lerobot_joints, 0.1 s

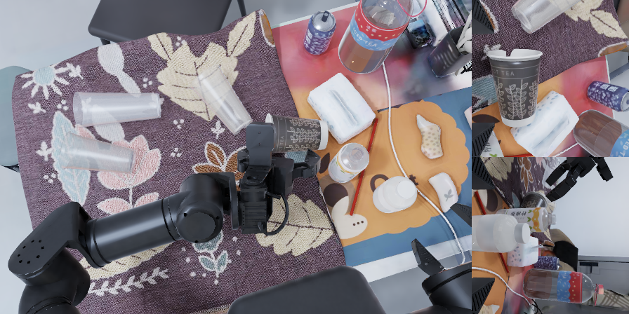R joints 18 -87 80 -97 22 -77 -90, 144 -366 110, 91 37 -18, 37 -93 0, 108. L joints -59 27 -84 -120 113 17 71, 368 -131 98, 44 -40 -80, -42 -89 21, 108. Camera 159 40 1030, 23 -7 -97, -30 -95 0
{"right_j1.pos": 18.0, "right_j2.pos": -87.1, "right_j3.pos": 80.4, "right_j4.pos": -96.5, "right_j5.pos": 22.3, "right_j6.pos": -76.8, "right_j7.pos": -90.0, "right_grip.pos": 100, "left_j1.pos": -59.2, "left_j2.pos": 26.9, "left_j3.pos": -84.0, "left_j4.pos": -119.6, "left_j5.pos": 112.6, "left_j6.pos": 16.8, "left_j7.pos": 70.7, "left_grip.pos": 100}

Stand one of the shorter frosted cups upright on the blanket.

{"right_j1.pos": 18.0, "right_j2.pos": -87.1, "right_j3.pos": 80.4, "right_j4.pos": -96.5, "right_j5.pos": 22.3, "right_j6.pos": -76.8, "right_j7.pos": -90.0, "right_grip.pos": 100, "left_j1.pos": -62.7, "left_j2.pos": 24.7, "left_j3.pos": -78.3, "left_j4.pos": -110.0, "left_j5.pos": 127.4, "left_j6.pos": 16.6, "left_j7.pos": 76.6, "left_grip.pos": 100}
